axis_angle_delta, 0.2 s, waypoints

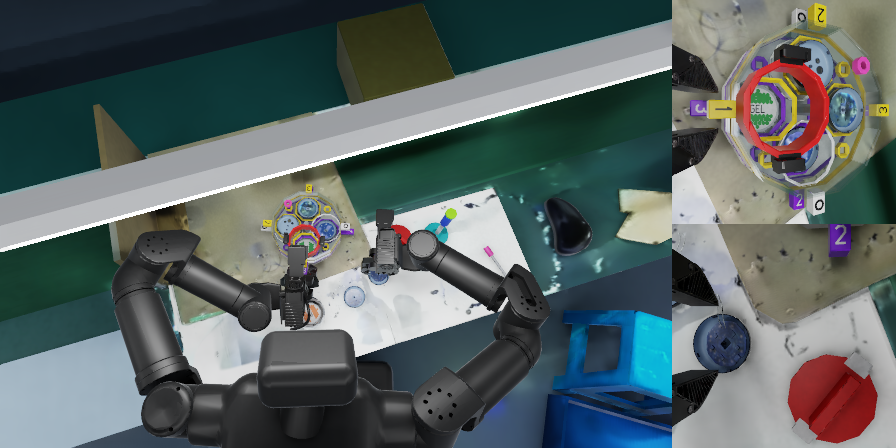R 372 -169 48, 0 0 -100, 0 -100 0, 59. L 354 55 90, 55 0 -84, 1 -100 1, 35. Camera 76 -48 1329, 32 1 -95, 6 -100 1

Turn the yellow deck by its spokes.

right position: 0.0 0.1 0.0; rotation: -0.71 0.36 -0.61 0.5; gripper: 5.9
left position: 0.7 0.2 -1.4; rotation: 0.96 0.09 0.28 0.4; gripper: 3.4
